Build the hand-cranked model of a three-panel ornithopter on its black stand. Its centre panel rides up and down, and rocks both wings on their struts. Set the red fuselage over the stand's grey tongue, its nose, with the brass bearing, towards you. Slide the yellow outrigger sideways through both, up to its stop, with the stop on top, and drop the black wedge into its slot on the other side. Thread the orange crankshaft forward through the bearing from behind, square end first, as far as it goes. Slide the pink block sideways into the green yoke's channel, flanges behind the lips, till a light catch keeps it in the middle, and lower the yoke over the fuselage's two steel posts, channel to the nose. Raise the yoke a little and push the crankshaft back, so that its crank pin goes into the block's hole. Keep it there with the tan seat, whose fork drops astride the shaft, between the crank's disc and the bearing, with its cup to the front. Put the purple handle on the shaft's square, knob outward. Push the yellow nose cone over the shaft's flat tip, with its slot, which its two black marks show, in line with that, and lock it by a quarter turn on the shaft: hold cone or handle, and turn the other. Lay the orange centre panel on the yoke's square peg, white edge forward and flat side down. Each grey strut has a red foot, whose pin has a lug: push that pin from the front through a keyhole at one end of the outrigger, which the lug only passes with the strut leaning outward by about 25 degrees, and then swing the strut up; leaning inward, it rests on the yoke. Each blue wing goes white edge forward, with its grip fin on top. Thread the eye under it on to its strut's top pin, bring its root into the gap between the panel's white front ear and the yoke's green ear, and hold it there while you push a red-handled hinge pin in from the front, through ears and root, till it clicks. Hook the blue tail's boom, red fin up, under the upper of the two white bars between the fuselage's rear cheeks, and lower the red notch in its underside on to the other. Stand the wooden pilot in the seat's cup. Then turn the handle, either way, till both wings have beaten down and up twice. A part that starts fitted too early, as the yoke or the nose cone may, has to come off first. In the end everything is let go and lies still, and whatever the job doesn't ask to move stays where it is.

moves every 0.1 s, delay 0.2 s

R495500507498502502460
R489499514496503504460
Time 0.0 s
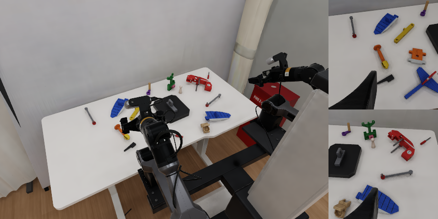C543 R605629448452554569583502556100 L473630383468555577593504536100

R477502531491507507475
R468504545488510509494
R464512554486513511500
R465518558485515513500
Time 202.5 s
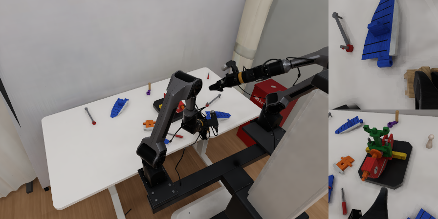C543 R560648458433561542564519575081 L557693433550562560520559422009

L469450505504491508491
L462449495500490508491
L459449486497491506491
L468454482492494500491
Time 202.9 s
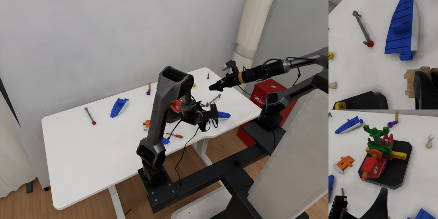C543 R560648458433561542564519575081 L550677435541564565523562425009

L477460484488496495491
L480466503484495490491
L481472518483493489491
L487476522488495489491
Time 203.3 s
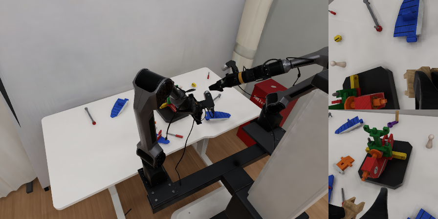C543 R560648458433561542564519575081 L540663431539571558529551419009

L480473525489497488491
L471468529486495488491
L457464528484493489491
L448465522483492491491
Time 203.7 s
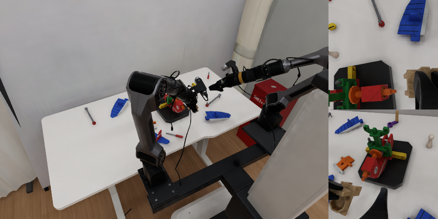C543 R560648458433561542564519575081 L533654440545575549542531415009

L451477516484494493491
L456484515485495493491
L477504525490498492491
L495520535495501490491
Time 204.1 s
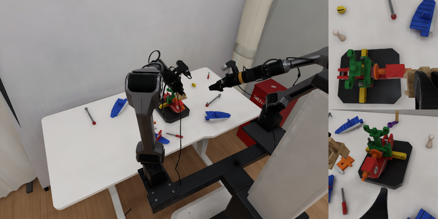C543 R560648458433561542564519575081 L516644448548578540552511415009

L508533540499502490491
L512538541502502491491
L508529532504500494491
L504520523505499497491
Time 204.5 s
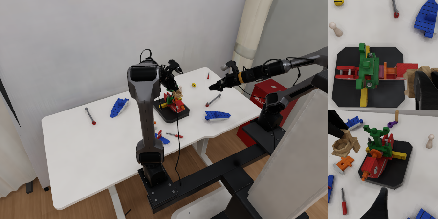C543 R560648458433561542564519575081 L516654458557576532551499414009

L500509515504498499491
L499503511504499500491
L499500508503499500491
L499499507503499500491
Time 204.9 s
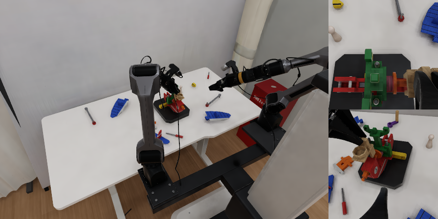C543 R560648458433561542564519575081 L517659462558574534551499414009

L498499507503498500491
L498499507503498500491
L499500506
L499501503
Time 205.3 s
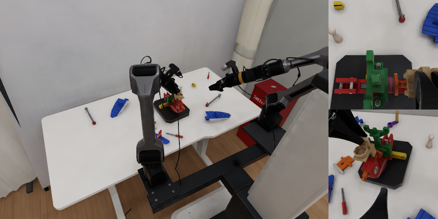C543 R560648458433561542564519575081 L517659463558573536551501414009

hold
hold
hold
hold
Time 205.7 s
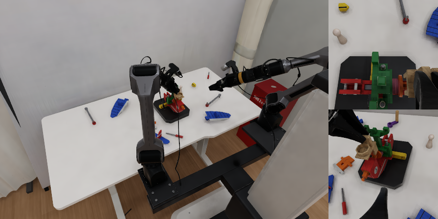C543 R560648458433561542564519575081 L517659464558573537552502415009

L501500499498501502491
L503500498497502504491
L503500498498502503491
L504500497498502502491
L505502497
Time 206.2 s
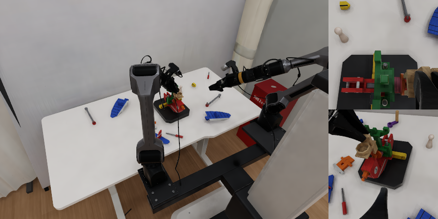C543 R560648458433561542564519575081 L516659464556575536552503415009

L505504497
L505505497
L505506497
L503506498
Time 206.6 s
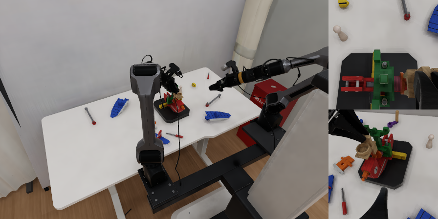C543 R560648458433561542564519575081 L516660464556575535552502414009

L502505498
L502505498
L502504498
L502504498
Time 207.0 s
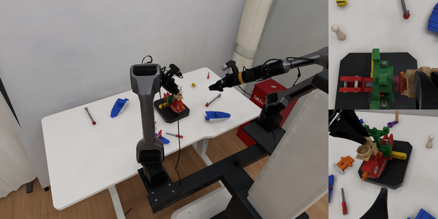C543 R560648458433561542564519575081 L516661464556575535551502414009

L501505498
L501505498
L501505498
L501506498
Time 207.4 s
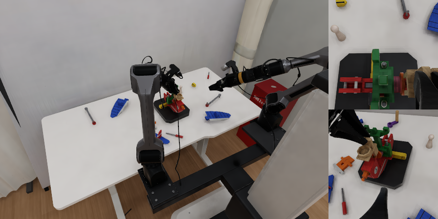C543 R560648458433561542564519575081 L516661464556575535551502414009

L501506498
L501509498
L500512498
L500511498
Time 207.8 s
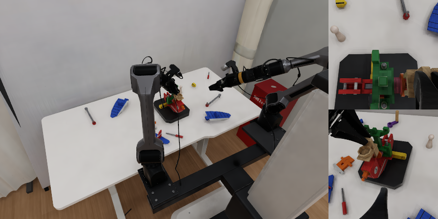C543 R560648458433561542564519575081 L517661464557575535551502414009

L500511497
L499511497
L499511497
L500511497
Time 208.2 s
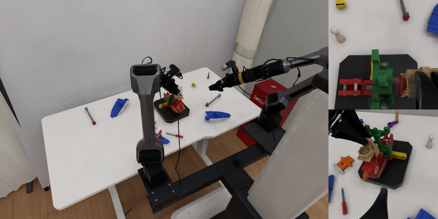C543 R560648458433561542564519575081 L517661464557574535551502414009

L500511497
L499511497
L499510498
L500510498
L499510497
L499510498
L500510498
L499510497
L499510498
L499510498
L499510498
L499510498
L501505497
L502500496
L502497496
L502494495
L503492495
L503490496
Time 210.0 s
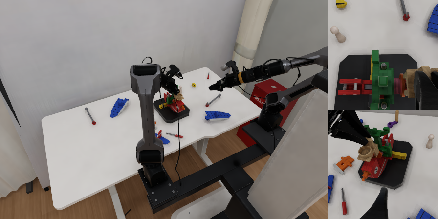C543 R560648458433561542564519575081 L517661464557574535551502414009

L502491497
L502492496
L502494496
L502496496
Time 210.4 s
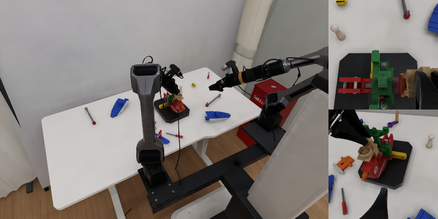C543 R560648458433561542564519575081 L517661464556575535552501414009

L502495497
L502495496
L502495496
L502495497
L502495497
L502495497
L502496497
L502496497
L502497498
L502497499
